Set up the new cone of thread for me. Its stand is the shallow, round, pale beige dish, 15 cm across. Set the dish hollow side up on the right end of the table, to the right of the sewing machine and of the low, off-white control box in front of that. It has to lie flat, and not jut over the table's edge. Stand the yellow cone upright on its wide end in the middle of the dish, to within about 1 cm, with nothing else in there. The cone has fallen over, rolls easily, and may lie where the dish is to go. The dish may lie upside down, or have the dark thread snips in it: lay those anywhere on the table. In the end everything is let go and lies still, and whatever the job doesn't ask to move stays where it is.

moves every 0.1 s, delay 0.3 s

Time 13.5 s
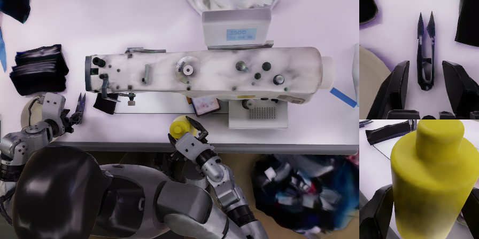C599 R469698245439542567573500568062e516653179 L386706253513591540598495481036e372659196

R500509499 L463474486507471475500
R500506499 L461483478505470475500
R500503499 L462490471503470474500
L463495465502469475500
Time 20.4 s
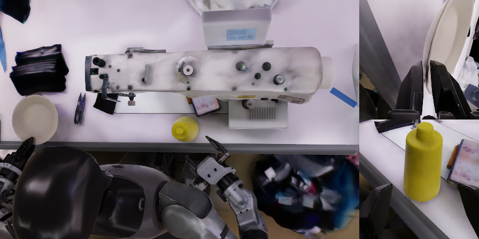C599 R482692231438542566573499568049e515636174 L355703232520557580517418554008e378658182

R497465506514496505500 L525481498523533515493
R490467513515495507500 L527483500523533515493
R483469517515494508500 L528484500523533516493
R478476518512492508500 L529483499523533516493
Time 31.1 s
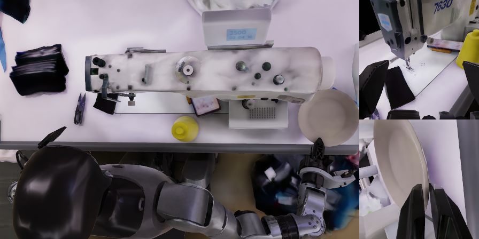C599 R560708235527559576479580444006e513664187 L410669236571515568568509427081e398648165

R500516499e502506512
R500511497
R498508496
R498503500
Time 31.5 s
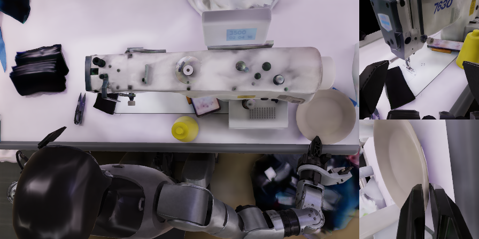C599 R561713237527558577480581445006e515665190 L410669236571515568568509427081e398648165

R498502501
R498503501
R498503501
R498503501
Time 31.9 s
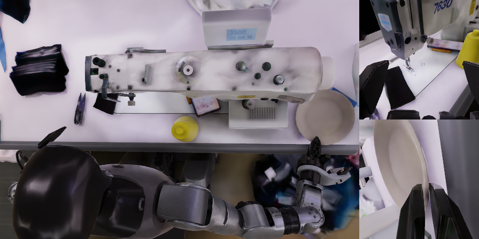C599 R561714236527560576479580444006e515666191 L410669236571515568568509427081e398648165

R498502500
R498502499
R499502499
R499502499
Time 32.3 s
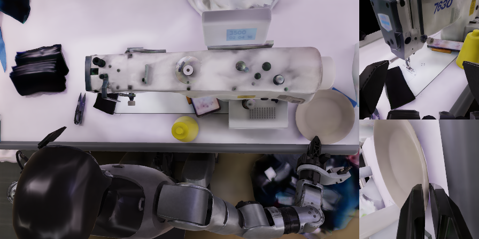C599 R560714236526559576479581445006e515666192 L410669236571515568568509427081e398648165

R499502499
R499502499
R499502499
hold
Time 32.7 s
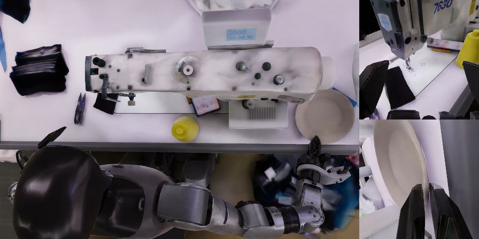C599 R560714236526559576479581444006e515666192 L410669236571515568568509427081e398648165

hold
R500499500499500500521
R500498501499500500521
R500493501500500500515
R499493499
R498489493
R498484489
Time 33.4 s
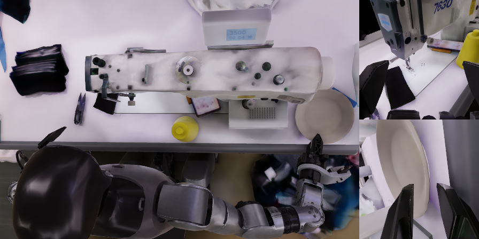C599 R560714237526560576480580443024e514666191 L410669236571515568568509427081e398648165

R497479487
R498474488504500498500e490505493
R499472492505500497500e493505497
R501475493503500497500
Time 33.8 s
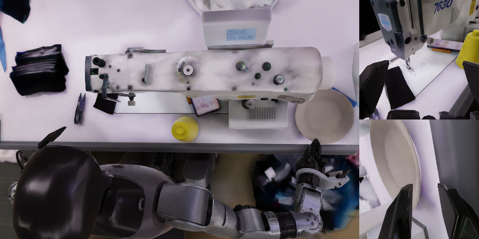C599 R558713232525564573477577440025e512667188 L410669236571515568568509427081e398648165

R502483495502500498500
R504486501503500498500
R503491502503500498500
R504491502503501497500
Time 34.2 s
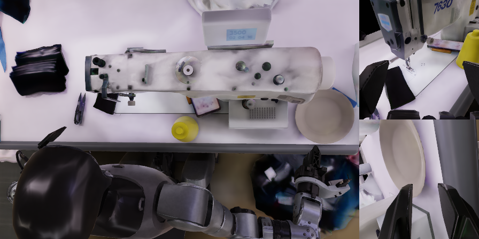C599 R557707229525562574478578442025e510668187 L410669236571515568568509427081e398648165

R504491502503501497500
R505491502503500497500
R503493502
R501497501
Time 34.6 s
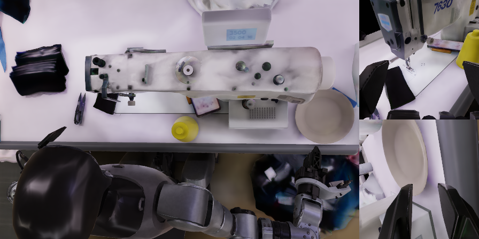C599 R557706229525562574478579442025e510668186 L410669236571515568568509427081e398648165

hold
hold
hold
hold
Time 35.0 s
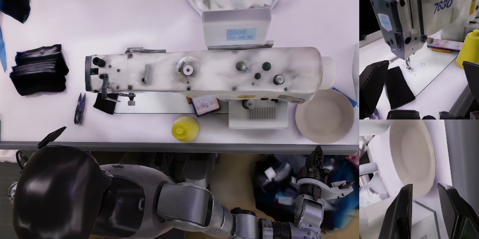C599 R558705229526560576479580444025e510667186 L410669236571515568568509427081e398648165

R497496499500497495540
R493492499501493490540
R483487501502486484540
R475483504503480480524
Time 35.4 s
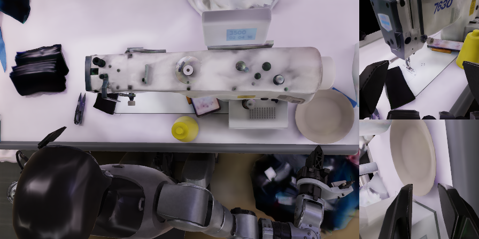C599 R558704229527559576481581444039e509667185 L410669236571515568568509427081e398648165

R466479506505475479511
R461477507506472478500
R457475507506470478500
R453476506506468478500
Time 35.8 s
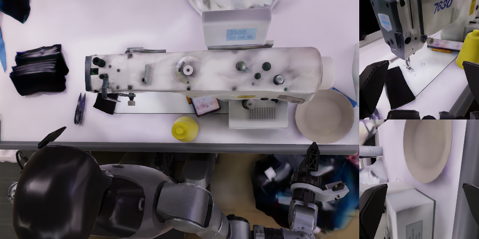C599 R551698229522550584510584447081e505666180 L410669236571515568568509427081e398648165

R453476505506467477500
R453478504506467477500
R453480504507467477500
R453482504507467477500
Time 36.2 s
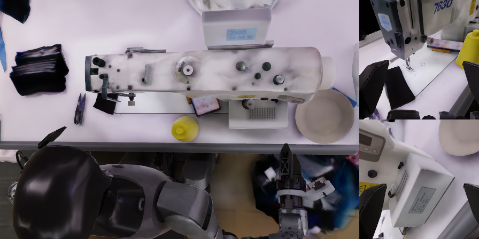C599 R536689230501539592548581465081e500662173 L410669236571515568568509427081e398648165

R453485504508468477500
R452487504509468477500
R452490504510468477500
R451492504511468477500
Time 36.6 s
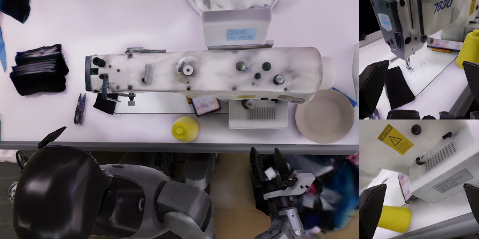C599 R519682232474534590576565498081e496658168 L410669236571515568568509427081e398648165

R452497504512468478500
R452500504513468479500
R455509505513467480500e506500502
R456516505512467480500e512501504
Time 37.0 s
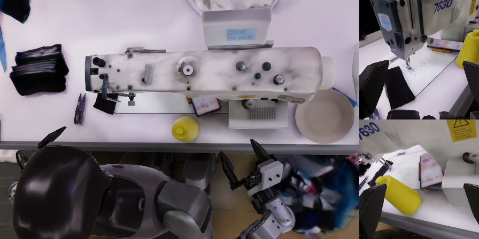C599 R503678234449532580583542537081e494657167 L410669236571515568568509427081e398648165

R462529505509466479500
R469539505507468478500
R480541503503473480500
R488537500500480484500e524501514
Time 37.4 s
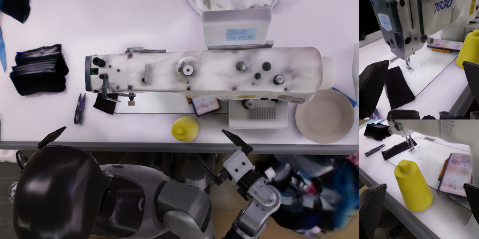C599 R488682236428536560568515572081e497659169 L410669236571515568568509427081e398648165

R494523499499489490500e518495507
R497511499500495496500
R498504501
R499502500
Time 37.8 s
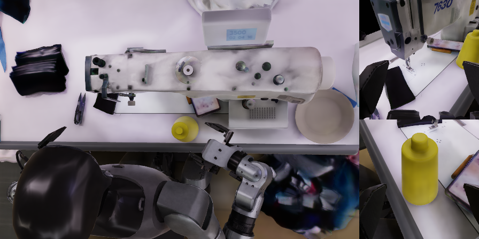C599 R482693237423550540546500589081e502662174 L410669236571515568568509427081e398648165

hold
hold
hold
hold
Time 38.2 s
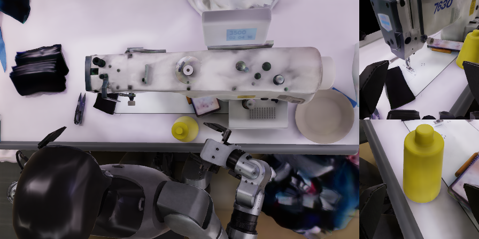C599 R482694237423550540546500589081e504661174 L410669236571515568568509427081e398648165

hold
hold
R495504503
R490508505
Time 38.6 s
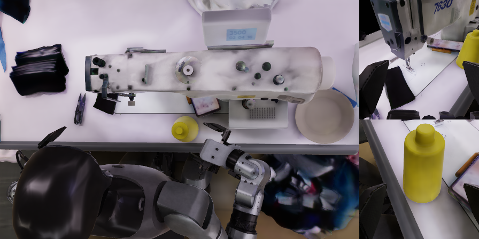C599 R482694237423550540546500589081e503662175 L410669236571515568568509427081e398648165

R483514508
R479517510e501507507
R475519511e500509509
R474519510
R478516508
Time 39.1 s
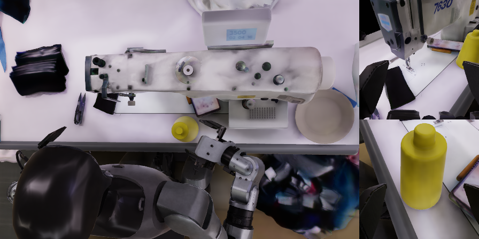C599 R477697240424550541546498589081e503664176 L410669236571515568568509427081e398648165

R482513505
R490507502
R495503500
R498501499
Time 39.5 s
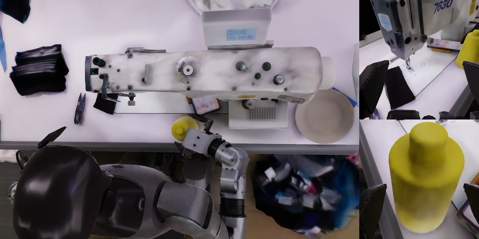C599 R469703243424550540546499589081e502668179 L410669236571515568568509427081e398648165

hold
hold
hold
hold
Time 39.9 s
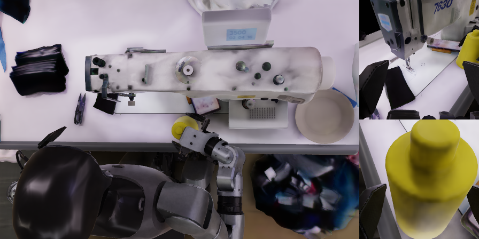C599 R469704244424551540546500589081e501668180 L410669236571515568568509427081e398648165

hold
R499499500500500500460
R499499501500500500460
R500499501500500500460
R500499500500500500460
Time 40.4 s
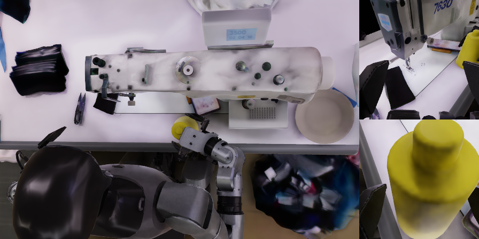C599 R468704243423551540546500589068e501668180 L410669236571515568568509427081e398648165

R500499500500500500460
R500499500500500500460
hold
hold
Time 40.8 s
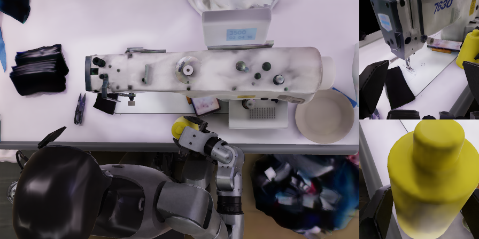C599 R468704244424551540546500589062e501668180 L410669236571515568568509427081e398648165

R500494500
R500487499
R500478498
R500472497
R500480498
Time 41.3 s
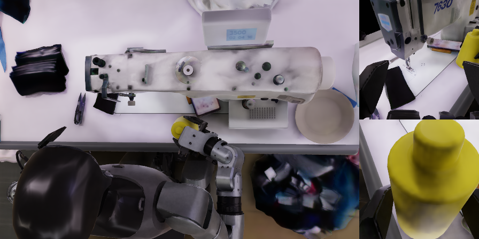C599 R468702244424551540546500589062e501668179 L410669236571515568568509427081e398648165

R500490499
R500498499
hold
hold
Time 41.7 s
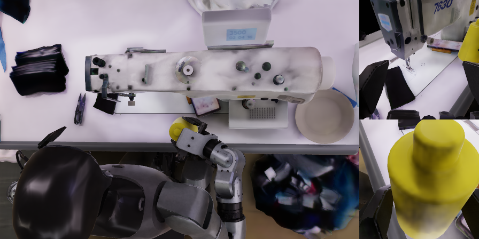C599 R468696243424551540547499588062e502666178 L410669236571515568568509427081e398648165

hold
hold
R510496490499505501490
R520493481498510503490
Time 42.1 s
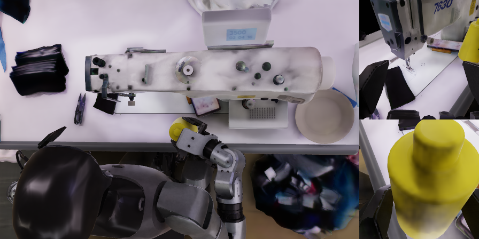C599 R468695243424551540547500589062e502665177 L410669236571515568568509427081e398648165

R537485471498517501490
R549480468498521499490
R562480470497526495490
R569482476498528493490
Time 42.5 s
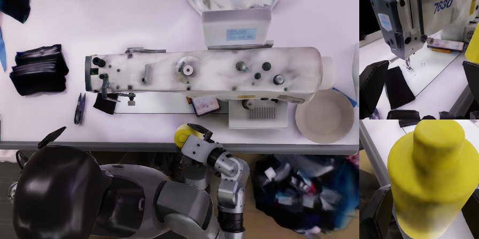C599 R475694236427551546556505583062e499659171 L410669236571515568568509427081e398648165

R576487483497529492490
R580492487496531492490e505484497
R582496491497532493490
R584498493497533493490
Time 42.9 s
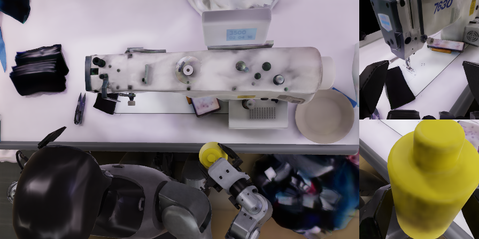C599 R497688226448558563579504561062e493648163 L410669236571515568568509427081e398648165

R585496497498532493490
R586495499499532492490
R585493506502532491490
R585492510503533491490
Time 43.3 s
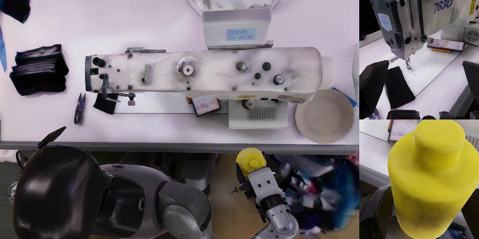C599 R523687225476562574595500531062e498646164 L410669236571515568568509427081e398648165

R579495522506533493490
R575500528508534496490
R562509539510532501490
R552518545509531505490
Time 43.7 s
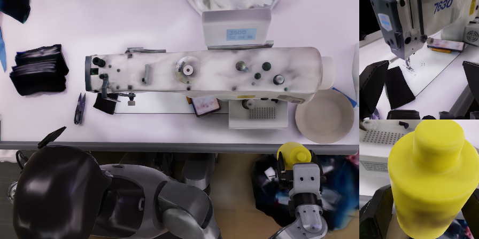C599 R549686232508559580600492497062e507651171 L410669236571515568568509427081e398648165

R535521538505525507490
R525518529501519506490
R515510512499511503490
R510504502499506501490e501506509
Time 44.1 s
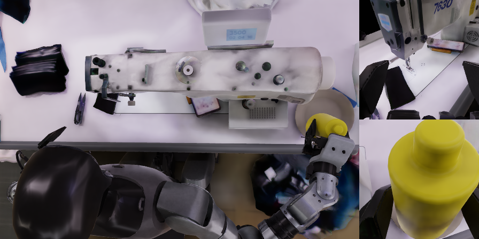C599 R565691251532550580593500463062e514659183 L410669236571515568568509427081e398648165

R508498497499503498490e499503503
R508496497500502498490
R507494497500502497490
R507494498
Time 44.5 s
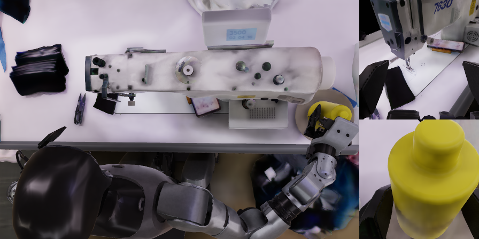C599 R567695254536553576589504455062e516663189 L410669236571515568568509427081e398648165

R506495499
R503497500
R502498500
hold
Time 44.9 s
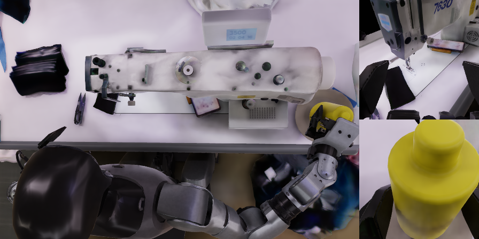C599 R568694253538552576589502454062e516663190 L410669236571515568568509427081e398648165

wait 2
R500505500
R500510501
R499518501
R499524500
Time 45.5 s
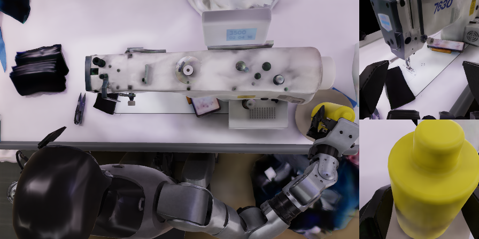C599 R568694253539552576589501454062e516664190 L410669236571515568568509427081e398648165

R498523499
R498520499
R498512500
R498506500
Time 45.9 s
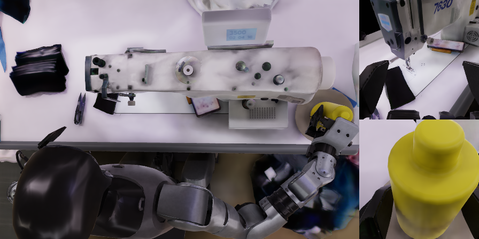C599 R569700253540552576588501453062e515665191 L410669236571515568568509427081e398648165

R497504500
R497503500
R497503501
R497503500
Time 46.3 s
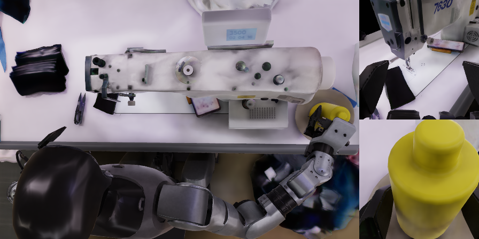C599 R569702253540552576588501453062e514666192 L410669236571515568568509427081e398648165

R498502500
hold
hold
R499501500500500501521
R500501500500500501521
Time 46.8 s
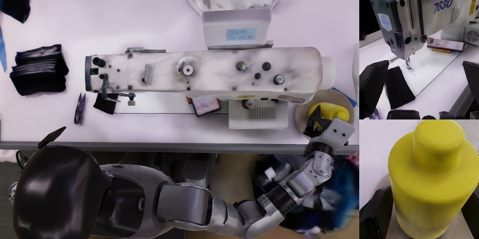C599 R568702253539552576589501454062e514667192 L410669236571515568568509427081e398648165

R500501500500500501517
hold
hold
hold
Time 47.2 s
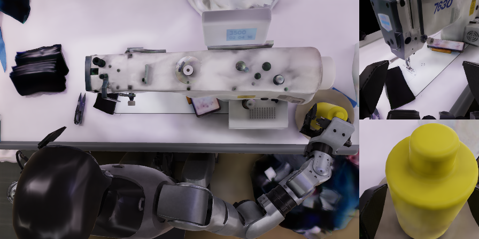C599 R568703253539552576589501454081e514666192 L410669236571515568568509427081e398648165

hold
R495493490
R490486480
R483474469
R479467464
R482469469
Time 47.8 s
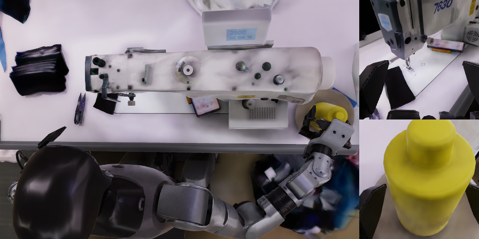C599 R567701250538553575589501454081e513665188 L410669236571515568568509427081e398648165

R485474477
R492484489
R497492494
R500497498
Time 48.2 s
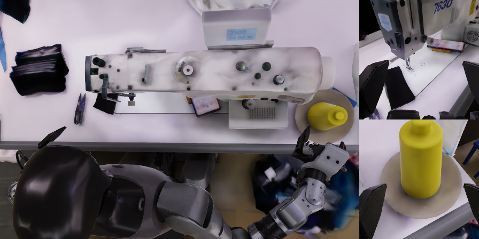C599 R561692238538553576589501454081e508661177 L410669236571515568568509427081e398648165

R501499496
R501499497
R501499496
R501500497
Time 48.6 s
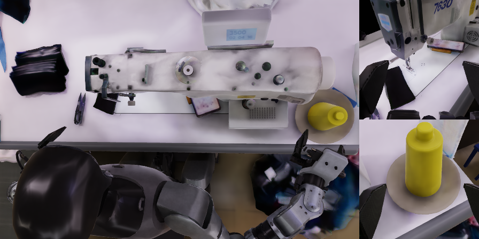C599 R560691237538552577589502454081e506660175 L410669236571515568568509427081e398648165

hold
hold
hold
hold
hold
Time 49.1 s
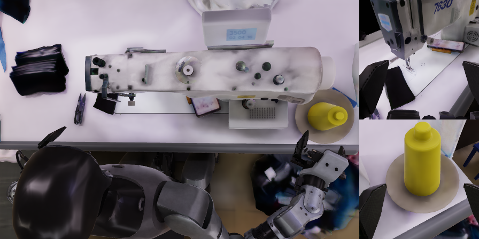C599 R560691236539552576589502454081e506660175 L410669236571515568568509427081e398648165

hold
hold
hold
hold
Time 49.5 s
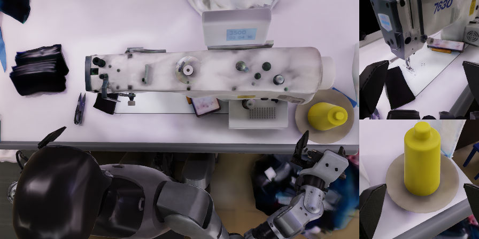C599 R560691236539552576589502454081e506660175 L410669236571515568568509427081e398648165

hold
hold
hold
hold
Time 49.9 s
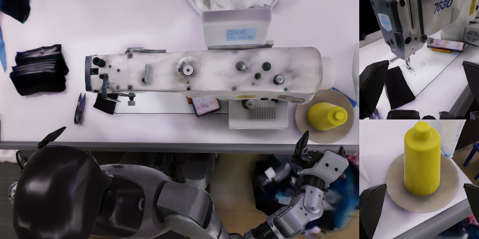C599 R560691236539552576589502454081e506660175 L410669236571515568568509427081e398648165

done
